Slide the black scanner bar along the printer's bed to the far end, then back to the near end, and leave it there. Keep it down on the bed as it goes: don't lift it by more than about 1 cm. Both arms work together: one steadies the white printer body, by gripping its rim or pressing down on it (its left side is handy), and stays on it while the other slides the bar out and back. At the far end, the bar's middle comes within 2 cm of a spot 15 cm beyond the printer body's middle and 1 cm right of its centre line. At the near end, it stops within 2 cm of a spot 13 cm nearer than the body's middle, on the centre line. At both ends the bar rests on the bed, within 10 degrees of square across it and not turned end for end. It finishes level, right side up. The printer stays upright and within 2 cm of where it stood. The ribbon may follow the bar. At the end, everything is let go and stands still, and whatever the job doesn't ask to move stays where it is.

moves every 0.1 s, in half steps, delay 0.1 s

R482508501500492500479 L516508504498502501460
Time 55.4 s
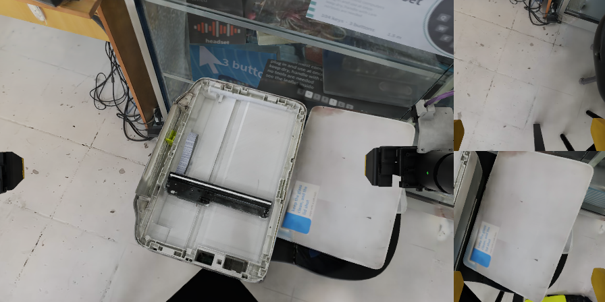C567 R578642311500589546600500500093 L400642309500589546600499501093

R465514500500482500479 L534516509496504501460
R440526501501472502489 L556526515494508502460
R423526499504462501500 L569532522494508502460
R433514499509466502500 L554526520496502501460
R429508500511464503500 L553528524496500501475
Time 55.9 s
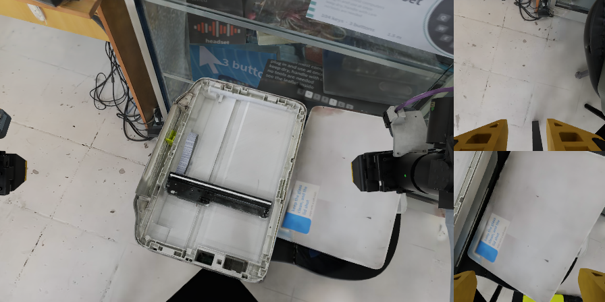C567 R567649311493591541599500517073 L412647311504591542600499492004

R425510501514462504500 L556532528496500501492
R429510500510466505500 L551530525
R425514501510462505500 L555532526496500501500
R421512502510460505500 L558532527496500501500
R429512500510464505500 L553526524
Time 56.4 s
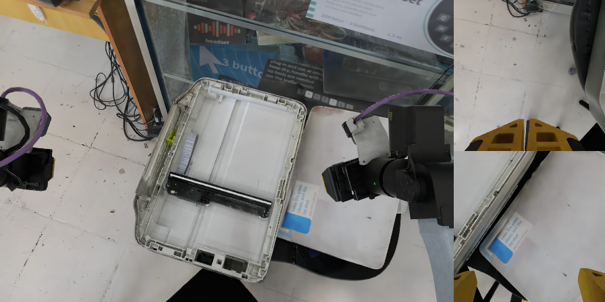C567 R556654311484590540593500536073 L423652314505592539599500487000

R425512499510462507500 L557532525494502502500
R421514502510462507500 L559534525494502502500
R429510500510464507500 L554528522
R423510499509462508500 L559528525496502501500
R420516502509460508500 L562528526497502503500
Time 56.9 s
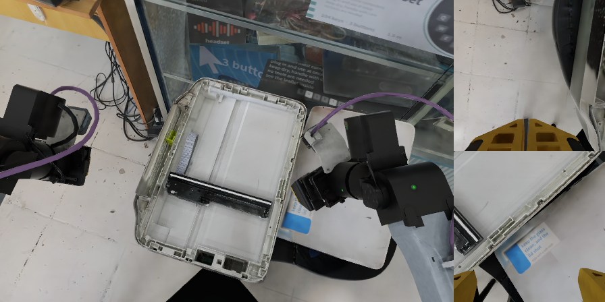C567 R543659311475589538584500555073 L435658317507594534598500482000

R428516502506464507500 L555522524
R421524502504462507500 L560520528500504500500
R420528504502460508500 L565514531502504499500
R426526503502464508500 L558508529
R421528502502462508500 L565516529500504500500
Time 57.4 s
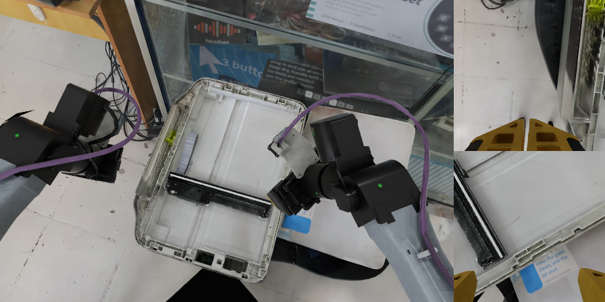C567 R529664311466588532569500572073 L448665320507595529597500476000

R417528501504458507500 L567518529498504501500
R425522499504462507500 L560514526
R427524498502462506500 L559518525498504501500
R433522499502466506500 L554514520498504501500
R435520498502466506500 L552512522
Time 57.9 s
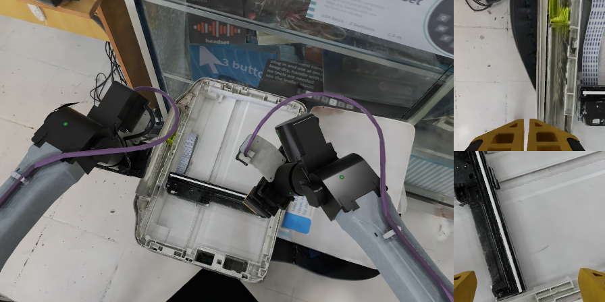C567 R516670311459588525553500585073 L459670324508596526596500472000

R443514498502472508500 L544512516498502501500
R450506500503476510500 L537510512
R456502500503478510500 L533506513500502500500
R458502498500480508500 L528506511
R462502498500480506500 L526506509
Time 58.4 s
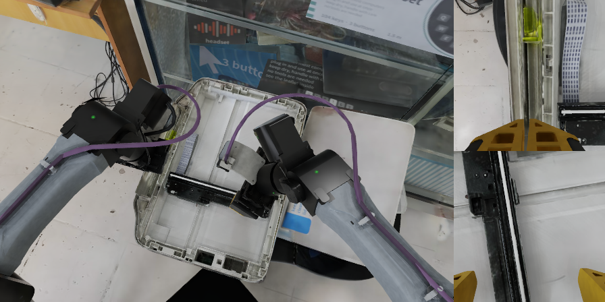C567 R509674311456588519541501591073 L466673326508597524595500469000

R464498498502482508500 L523506508498500501500
R465492500502484508500 L526504509
R463488500503484510500 L526504509498502501500
R467490501502484508500 L520506505
R471488502503488510500 L515506500
